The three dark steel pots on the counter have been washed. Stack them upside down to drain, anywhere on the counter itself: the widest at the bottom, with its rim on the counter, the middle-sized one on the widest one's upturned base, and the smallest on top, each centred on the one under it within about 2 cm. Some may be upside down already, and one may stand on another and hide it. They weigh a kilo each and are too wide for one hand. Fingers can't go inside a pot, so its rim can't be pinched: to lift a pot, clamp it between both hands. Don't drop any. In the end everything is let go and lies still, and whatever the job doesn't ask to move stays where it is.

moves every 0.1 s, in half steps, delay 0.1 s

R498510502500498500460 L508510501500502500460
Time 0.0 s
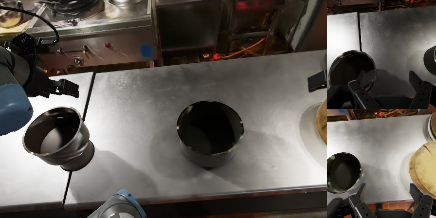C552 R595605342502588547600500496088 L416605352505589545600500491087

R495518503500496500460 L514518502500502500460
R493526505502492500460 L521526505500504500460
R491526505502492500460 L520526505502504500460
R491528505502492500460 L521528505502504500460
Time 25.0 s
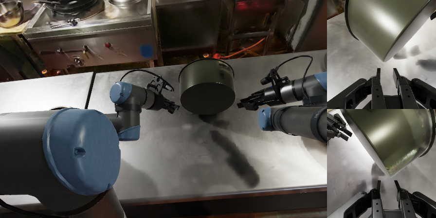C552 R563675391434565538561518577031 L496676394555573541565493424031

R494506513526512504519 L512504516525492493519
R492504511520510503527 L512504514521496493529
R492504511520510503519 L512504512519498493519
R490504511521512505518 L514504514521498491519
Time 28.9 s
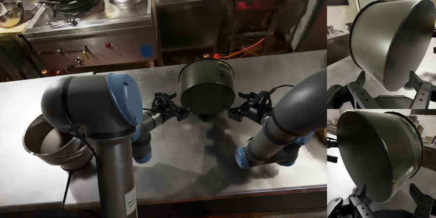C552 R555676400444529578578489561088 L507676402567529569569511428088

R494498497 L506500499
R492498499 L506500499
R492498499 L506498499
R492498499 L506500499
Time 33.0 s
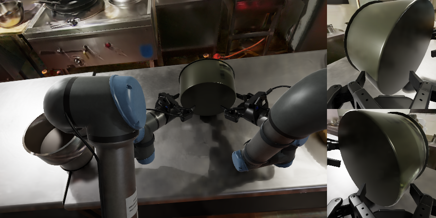C552 R551676398445530578579490560088 L510676401566531569570510429088

R491488477492498501500 L506488475494502501500
R491486477492498501500 L506488475492502501500
R492486475492498501500 L506486475492502501500
R490486474492498503500 L504488474492502499500
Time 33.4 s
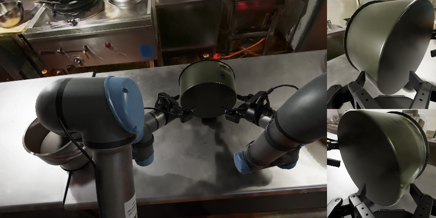C552 R551674395445534576580493560088 L510674397566534567570506429088

R490488474492498503500 L504486474492502501500
R491486477492496503500 L504488474490502501500
R490490482494496501500 L505490480494502501500
R492490485494498501500 L505492482496502499500
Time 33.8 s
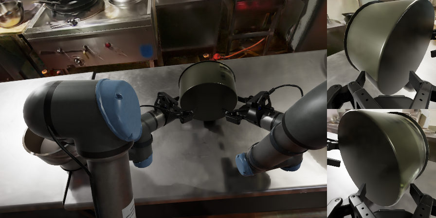C552 R551673391445537574579497561088 L509672393565539565570503428088

R492492483494498501500 L505492482496502499500
R492490483494498501500 L505490480494502499500
R492490485494498501500 L505490482494502499500
R492490485 L505492482494502499500
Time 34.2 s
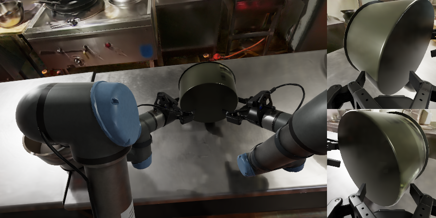C552 R551672389444540573579500561088 L509672391565541564570500428088

R492492485494498501500 L505492482494502499500
R492492487 L506492485
R492492489494498501500 L506492487496502499500
R492492487 L506492489
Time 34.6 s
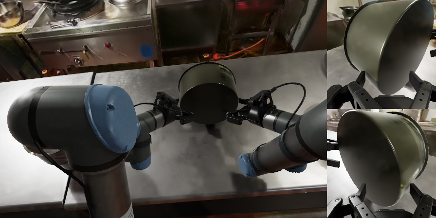C552 R551671387445543572580502560088 L509671389565543563570498428088

R492492489496498501500 L506492489496502499500
R492494489 L506494489496502499500
R491494491496496501500 L506494489
R492494489 L506494489496502499500
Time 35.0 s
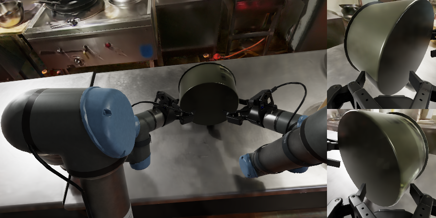C552 R551670385445544571580503560088 L509670388565544561570496429088

R491492491 L505494491
R493492493498498502500 L505496491
R493494493 L505496491498502500500
R491494491 L506494489
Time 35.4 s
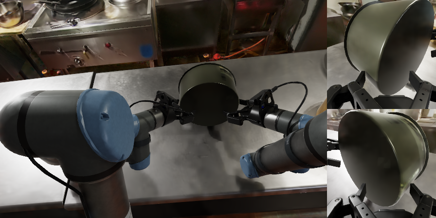C552 R550670384444545570579505561088 L509670387565546561570495429088

R491494491498498500500 L506494489496502499500
R493494491 L505494491
R493494493496498501500 L505494491
R493494491 L505494491498504500500
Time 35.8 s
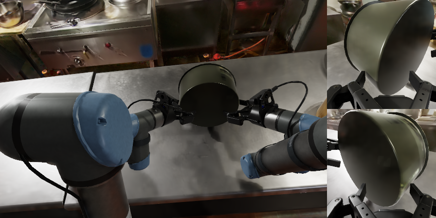C552 R550669383444547569580505560088 L509669386565547560570494429088

R493492491 L506494489
R493492493498498502500 L505494491496502499500
R493496495 L505496493
R493496495 L505496495
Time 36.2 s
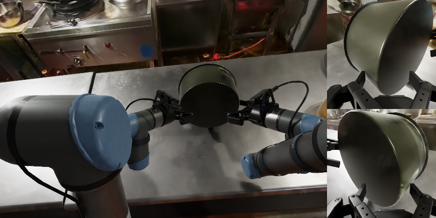C552 R550669383444547568580507560088 L509669385565548559570493429088

R492496497 L505498495
R492496497 L505498495
R492496497 L505498497
R492496497 L505498497
R492496497 L505498497
R492496497 L505498497
R492496497 L505498497
R492496497 L505498497
R492496497 L505498497
R492496497 L505498497
R492496497 L505498497
R493494493498498500500 L505496493498502500500
R491492491496498501500 L506494489496502499500
R492492487494498501500 L504492486494502501500
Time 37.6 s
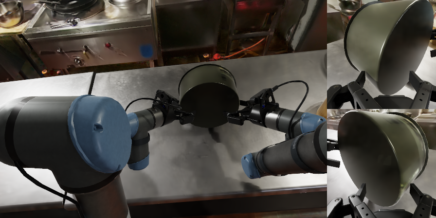C552 R550668382444548568580508560088 L509668385565549558570492429088

R492492489494498501500 L504492486494502501500
R492490485490496501500 L504490484490502501500
R492488483488496502500 L505488482488502500500
R492486483485498504500 L505488482486502500500
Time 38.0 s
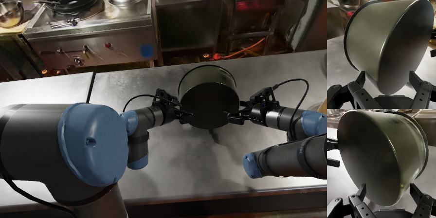C552 R550668380444552565579511560088 L509667383565552556570489429088

R492484487487498504500 L506486485488502500500
R493484491488498502500 L506486489488502498500
R493486493488498502500 L505486491488502500500
R493486495486498502500 L507486495486502500500
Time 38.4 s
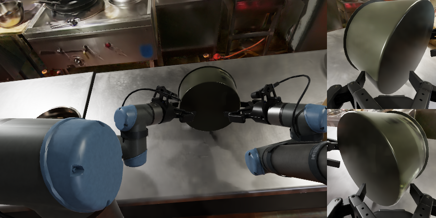C552 R550666378444557560579517559088 L509666381564557551570483431088

R492486497486498502500 L507486497486502500500
R494486501486498502500 L506488501486502500500
R493486503488498502500 L506488503488502498500
R493488507487498504500 L507488507488502498500
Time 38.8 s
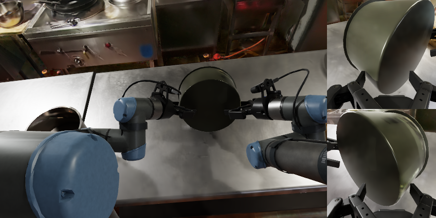C552 R550665378444562555579523556088 L509665381564562545570477432088

R493488507488498502500 L507490507488502498500
R494490511488498502500 L507490511486502500500
R494490513486498502500 L506490513486502500500
R494490515485498504500 L508490515486502500500
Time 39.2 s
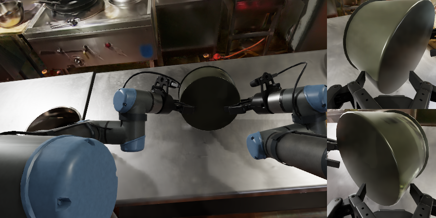C552 R550664380443566549579528554088 L509664383564566540570472434088

R493492517485498504500 L508492517486502500500
R493494517488498502500 L508492517486502500500
R493494519488498502500 L508494517486502500500
R493494517486498502500 L508496517488500500500
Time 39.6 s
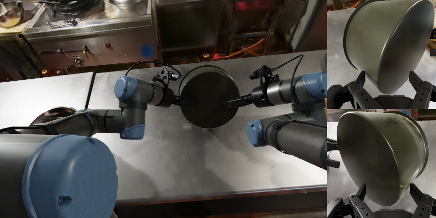C552 R551663384443569544579533552088 L509663386563570533570466437088

R493494517485498504500 L508496517488500500500
R493496517485498504500 L508496517486500500500
R493496517485498504500 L508496515486502498500
R493496517486498502500 L508498517486502498500
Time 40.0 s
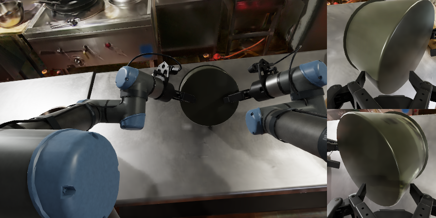C552 R551662388442572537579538548088 L509662390563573528571462441088

R493498517486498502500 L508498517486502498500
R493498517486498502500 L508498517484502500500
R493498517485498504500 L508498517486502500500
R494500515485498504500 L508500517486502500500
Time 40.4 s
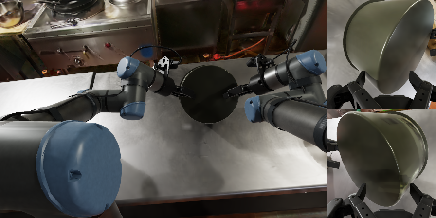C552 R551662391442575531579543545088 L510662394563575521571457444088

R493500517485498504500 L508500517486502500500
R493500517486498502500 L508500517486502500500
R493500517486498502500 L508502517486500500500
R493500517486498502500 L508502517486500500500
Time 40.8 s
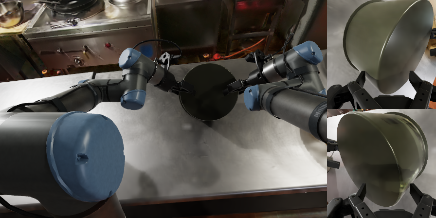C552 R551663395441577524578547541088 L510662397562577514571453448088

R493500517485498504500 L508502517486500500500
R493500519485498504500 L508500517486502498500
R493500519485500504500 L508500517486502498500
R493500519486500502500 L508500517486502498500
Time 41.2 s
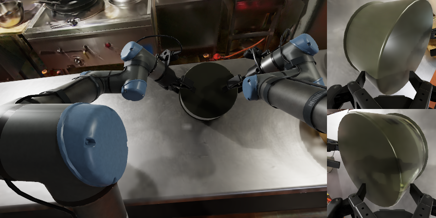C552 R552663398440578517578551537088 L510663401561579508571449453088

R493500517488500502500 L509500520486502500500
R493500519488498502500 L509500520486500500500
R493500519487498504500 L509500520486500500500
R493500519485498504500 L508502517486500500500
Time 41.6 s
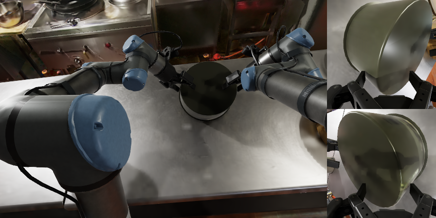C552 R552664402440579510578554532088 L510664405561579500572445458088

R493500517485498504500 L508504517488502498500
R493502519486498502500 L508504517488502498500
R493502519486500502500 L508504517486502498500
R491502519488500502500 L509502520486500500500
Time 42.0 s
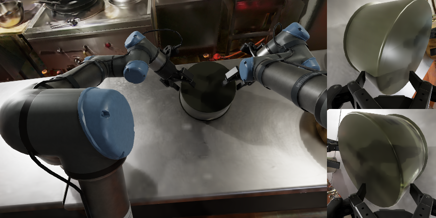C552 R552665405440580502577558527088 L511665408561579493572442462088

R492502517487500504500 L510504518486500500500
R492504517487498504500 L510504518486500500500
R493504517485498504500 L510506516486502498500
R492500513490500503500 L509502509492502499500
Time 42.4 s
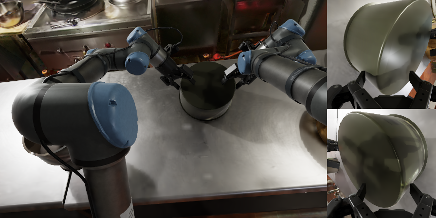C552 R552667409439579496577560522088 L511666411560579486573439468088

R492500511492500503500 L509502509492502499500
R491500509492500503500 L507500509492500499500
R492502511492498503500 L508502511492500499500
R493502509492500503500 L507504507492500499500
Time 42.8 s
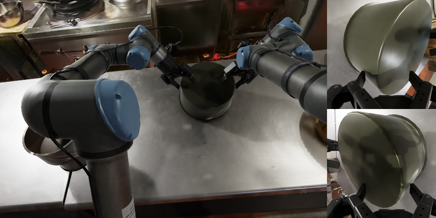C552 R552668411439579491577562518088 L511668413560578482573438471088

R493502509493500503500 L507502509492500499500
R493500509493500503500 L507502509492500499500
R493500509493498503500 L507502507
R493500507493498503500 L507502507494500499500
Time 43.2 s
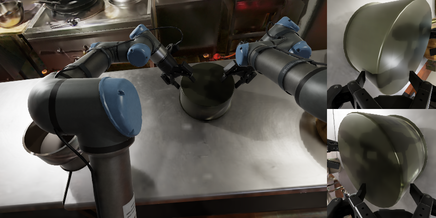C552 R553669412438578488576563515088 L511669415559577478573437474088

R493500507493500503500 L507502505
R493500505 L507500507494500499500
R493498505496500501500 L507500505
R493498505 L507500505494500497500
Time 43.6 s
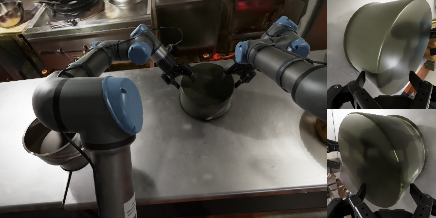C552 R553670414438577485576564513088 L511669416559577476573436476088

R493498505496500501500 L506500503
R492500503 L506500503
R492498503496500501500 L506498503498502500500
R492498503 L506498503
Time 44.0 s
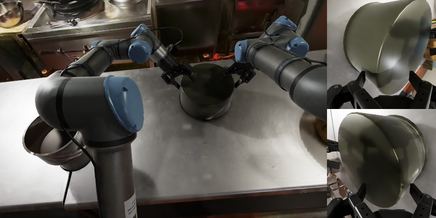C552 R553670414438577484576564512088 L511670417560576474573435478088

R493498505495498503500 L506500503496500499500
R493500503 L508502503
R493500505495500503500 L507502505496500499500
R492500503 L507500505496500499500
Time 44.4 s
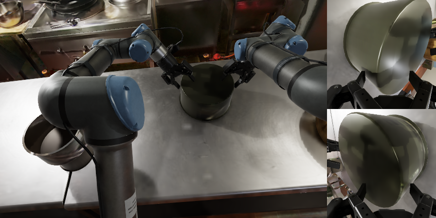C552 R553671415438576481576565511088 L511671418559576473573435479088

R491500505496500501500 L506500503
R493498503 L506500501496500497500
R493496503 L506498501
R494496501 L506496501
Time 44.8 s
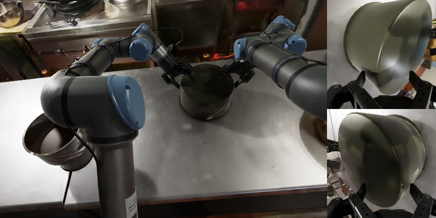C552 R553671416438576480576565509088 L511671418559575471573435481088

R492496501 L506496501
R492496499 L506496499
R492496499 L506496499
R492496499 L506496499
R492496499 L506496499
R492496499 L506496499
R492496499 L506496499
R492496499 L506496499
R492496499 L506496499
R492496499 L506496499
R492496499 L506496499
R494498501498500502500 L508498501498500500500
R493500503496500501500 L507500505496500499500
R493502507492500503500 L507502507494500499500
R493502509492500503500 L507504507492502499500
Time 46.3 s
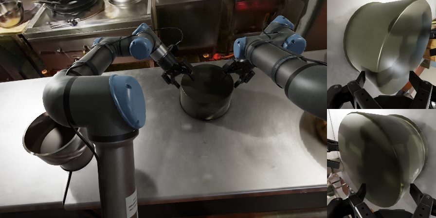C552 R553672416438575479576565508088 L511671419559575470573435482088

R493504509492500503500 L507504507492502499500
R493504507493500503500 L507504507492500499500
R493502507493500503500 L507504505
R493500507 L507504505496500499500
